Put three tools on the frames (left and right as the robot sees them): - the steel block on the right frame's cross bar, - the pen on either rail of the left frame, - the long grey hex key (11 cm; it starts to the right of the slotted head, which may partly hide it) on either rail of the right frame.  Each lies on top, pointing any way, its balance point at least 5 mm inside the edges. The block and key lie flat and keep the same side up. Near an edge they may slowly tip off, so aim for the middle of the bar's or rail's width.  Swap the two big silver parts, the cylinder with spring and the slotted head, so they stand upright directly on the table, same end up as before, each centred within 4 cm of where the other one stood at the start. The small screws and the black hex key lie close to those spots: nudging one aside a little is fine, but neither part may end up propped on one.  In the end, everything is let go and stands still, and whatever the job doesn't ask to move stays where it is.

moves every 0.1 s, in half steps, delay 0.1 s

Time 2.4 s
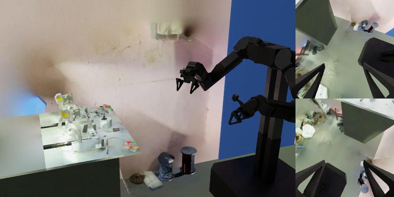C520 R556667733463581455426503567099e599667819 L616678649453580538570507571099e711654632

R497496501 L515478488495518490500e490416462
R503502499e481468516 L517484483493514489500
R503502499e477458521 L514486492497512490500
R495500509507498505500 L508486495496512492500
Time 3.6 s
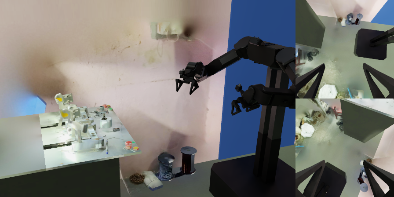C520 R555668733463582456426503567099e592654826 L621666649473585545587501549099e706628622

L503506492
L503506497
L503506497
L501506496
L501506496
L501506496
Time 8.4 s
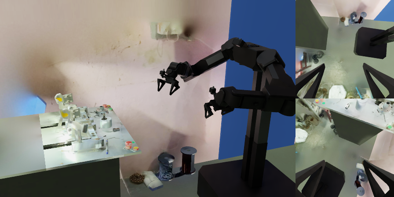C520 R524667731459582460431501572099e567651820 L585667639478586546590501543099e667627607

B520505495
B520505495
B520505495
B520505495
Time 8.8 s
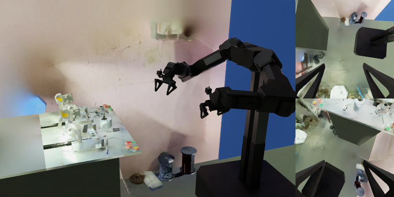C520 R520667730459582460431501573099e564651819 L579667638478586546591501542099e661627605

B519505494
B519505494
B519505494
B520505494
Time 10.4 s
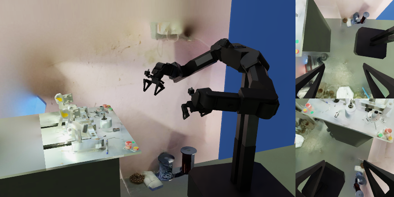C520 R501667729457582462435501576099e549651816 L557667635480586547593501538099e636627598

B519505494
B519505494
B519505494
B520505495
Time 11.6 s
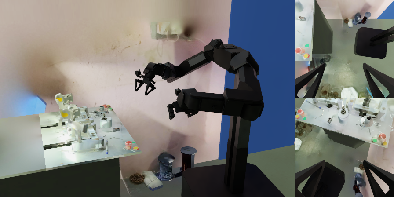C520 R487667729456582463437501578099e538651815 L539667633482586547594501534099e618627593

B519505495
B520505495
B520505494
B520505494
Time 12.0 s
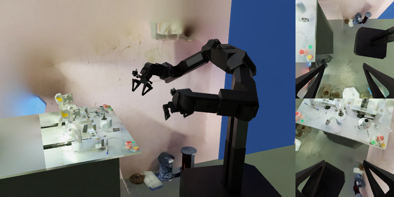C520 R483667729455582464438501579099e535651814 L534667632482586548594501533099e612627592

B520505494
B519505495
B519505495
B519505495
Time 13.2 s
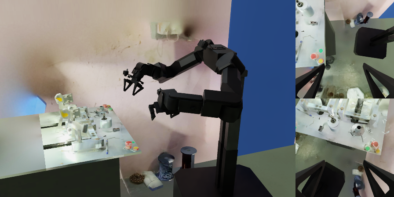C520 R469667730454582465441501581099e524651813 L517667631484586548595501530099e593627588

B519504494
B519504494
B519504494
B520504494
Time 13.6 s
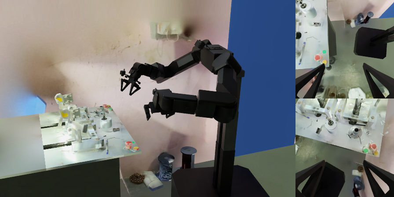C520 R464667730454582466442501581099e519651812 L510667631485586548596501529099e586627587

B520504495
B520504495
B520503495
B520503494
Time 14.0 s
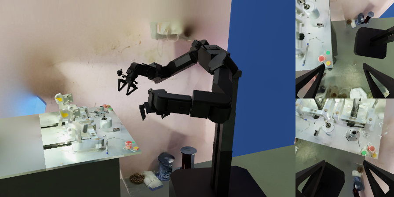C520 R460667730453582466443501582099e516651812 L505667630485586549596501528099e581627586

B520503494
B520503494
B520503495
B520503495
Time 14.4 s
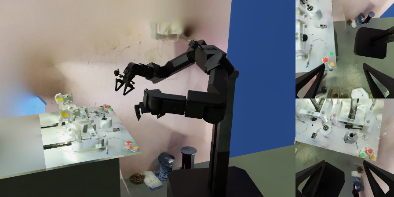C520 R455667730453582467444501583099e512651811 L499667630486586549596501527099e574627584

B520502495
B520502495
B520502494
B520502494
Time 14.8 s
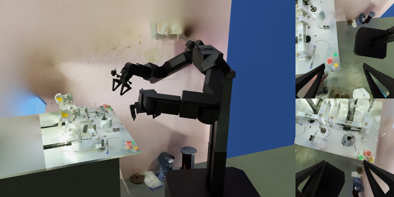C520 R450667731453582468445501583099e508651811 L493667630486586549597501526099e568627584

B520503494
B520503494
B520503495
B520502495
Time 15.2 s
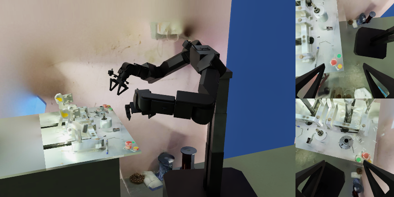C520 R445667731452582468446501584099e505651811 L487667630487586549597501525099e561627583

B520502495
B520502494
B520502494
B520503494
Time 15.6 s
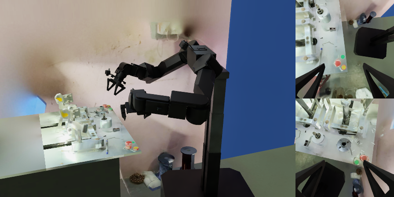C520 R441667732452582469447501585099e501651811 L482667630487586549597501524099e555627582

B520503494
B520503495
B520502495
B520502495
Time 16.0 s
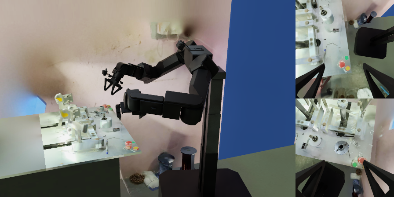C520 R437667732452582469448501585099e498651811 L476667630488586549597501523099e549627581

B520502494
B515502496
B510501498
B505500499
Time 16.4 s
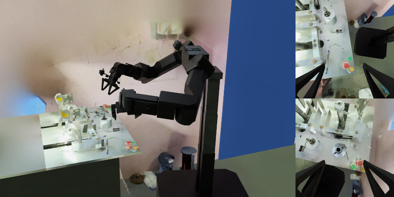C520 R432667733451582470448501586099e494651811 L471667631488586549598501521099e544627581

hold
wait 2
L488514491498502502490
L475528483496504506490
L457540476500502508472
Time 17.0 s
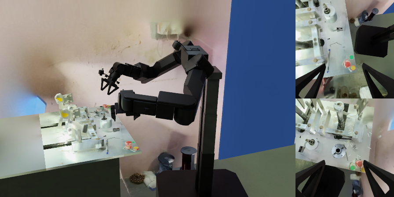C520 R432667733451582470448501586099e494651811 L469670627488588546598504520089e542629582

L451546477501502510478
L455548476502500508488
L453544475503500510477e473548525
L449542471503500512477e468556532
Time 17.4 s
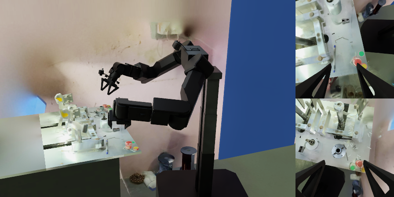C520 R432667733451582470448501586099e494651811 L461678622483589543598511515060e537636585

L453534475504498508488
L464522490508498506500
L476514491506502506486
L471510488498502508486
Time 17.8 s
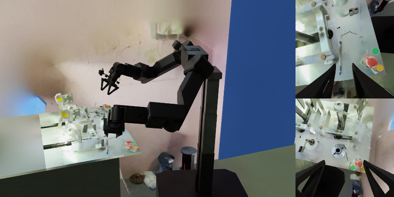C520 R432667733451582470449501586099e494651811 L453687616478587543597517515036e532642589

L478510499502502506492
L478510503502502506500
L479502509506502506500e488468493
L484502501e489456489
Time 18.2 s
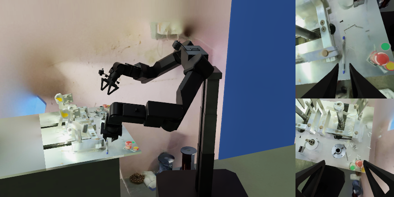C520 R432667733451582470448501586099e494651811 L450690616476586545597520515027e530641590

L499508486494502500500
L499512482
L500514492
L498516494e492476496
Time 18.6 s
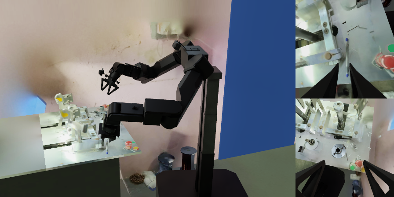C520 R432667733451582470449501586099e494651811 L448692616475586545597521513027e528637589

L498510498e492472496
L505502488
L501496488
L500496492
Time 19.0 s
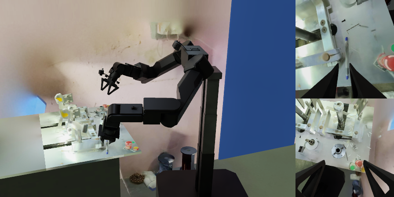C520 R432667733451582470449501586099e494651811 L448694616476586544597521513027e527634589

L500496494
L500496494
L500496494
L500496494
L500496496
L500496494
L500496494
L500496494
L500496494
L500496494
L500506496
L502518500
L506532504
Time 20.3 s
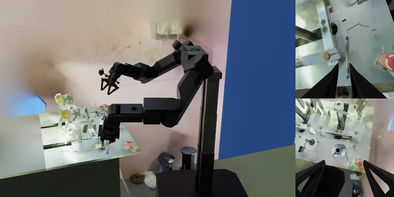C520 R432667733451582470449501586099e494651811 L447694616474586544597522514027e528634589

L510542505
L516548507500502496495e498500502
L514542505500502496495e496496500
L514530501
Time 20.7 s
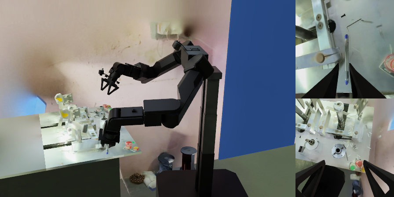C520 R432667733451582470449501586099e494651811 L449702617475586545597521513022e528635589

L504518494
L506518494498500498477
L504514496498500498477
L504512498498500498490
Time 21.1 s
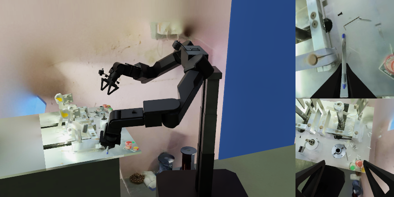C520 R432667733451582470448501586099e494651811 L448702617475585546597522513010e527634589

L504512498498500498490
L504512498498500498490
L500488500
L496466500498498498490
L498448502500492500490
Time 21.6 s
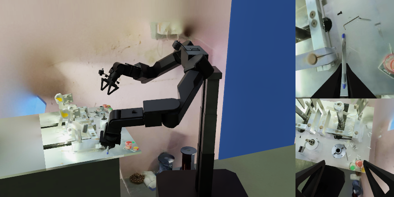C520 R432667733451582470448501586099e494651811 L450701617477587544597519513010e528634588

L496434504502486504490
L506438498500478502490
L516452505500474500490e541480476
L524466507500472498490e545474474
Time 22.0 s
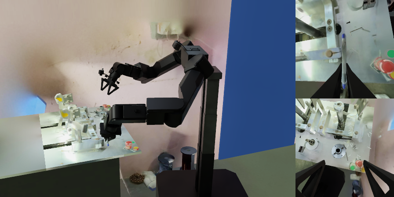C520 R432667733451582470448501586099e494651811 L448688616468585541593520532010e533631585

L532466508498472494490
L525468515498472496490
L525476525498476496490
L512484531502476496490
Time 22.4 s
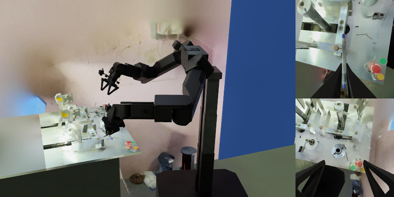C520 R432667733451582470448501586099e494651811 L450681615461587532583518553010e540627582

L497490528502476496490
L481498523502474496490
L467502518504472498490
L461504522506474498490
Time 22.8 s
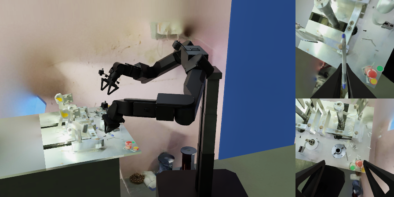C520 R432667733451582470448501586099e494651811 L448679614457588521568516571010e541627581

L465504524506480498490
L473500517506486500490
L479504513504490500490
L479506511504492502490
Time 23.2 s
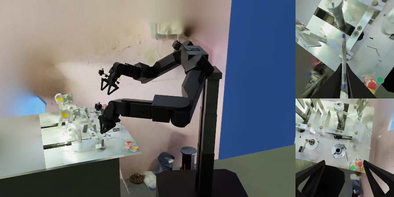C520 R432667733451582470448501586099e494651811 L443681616456588517558514581010e537630583

L479508513504494502490
L483508509504494500490
L488508507
L490512507
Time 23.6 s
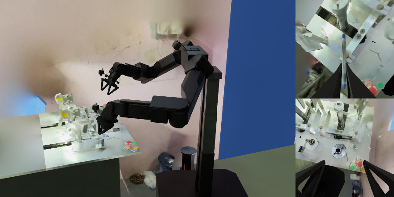C520 R432667733451582470448501586099e494651811 L440682617455588516554512584010e535632584

L492514508
L493512510500498500490
L497510510
L499510514
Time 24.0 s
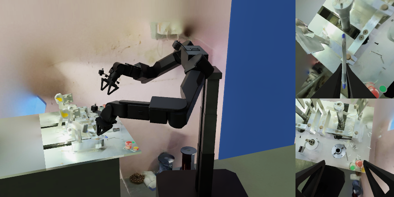C520 R432667733451582470448501586099e494651811 L439683616454587515552513585010e535633585

L501508514
L501508514
L501508514
L501508514
L499508512
L499504510
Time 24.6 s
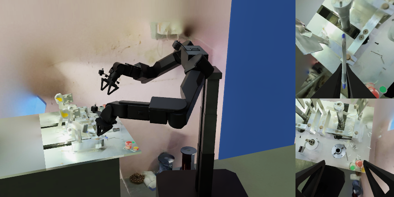C520 R432667733451582470448501586099e494651811 L439684617454588515552513585010e534633585

L498500506
L500498502
hold
L500506504
L500516506
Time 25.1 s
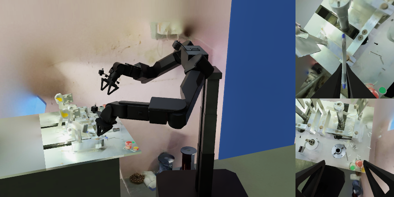C520 R432667733451582470448501586099e494651811 L439684618454588515552513584010e534634585

L502526508
L501532510
L502526504
L502522500
